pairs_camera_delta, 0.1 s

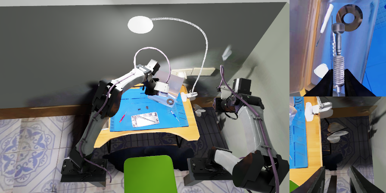R 366 44 846, -5 8 100, 100 0 5, 31. L 75 -22 1020, 42 43 80, -25 90 -35, 14. Camera 891, 3 -56 -83

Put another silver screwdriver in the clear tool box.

R: position x=+0 y=+0 z=+0 rotation rx=+0.0 ry=+0.0 rz=+0.0 | L: position x=+1 y=+1 z=+1 rotation rx=-0.4 ry=+0.6 rz=+0.0 grip=-5
